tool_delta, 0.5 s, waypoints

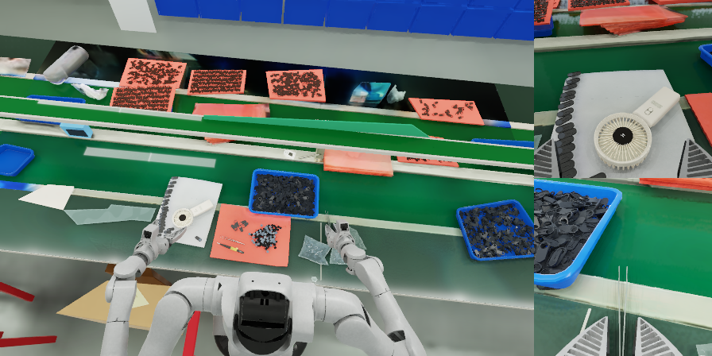R 335 1405 529, -6 74 67, 100 0 9, 25. L -378 1289 485, 19 62 77, 97 0 -24, 119. Camera 1424, 2 87 49, 100 -3 0

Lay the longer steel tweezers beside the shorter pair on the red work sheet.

R501501503501500499475 L500500500500500500501
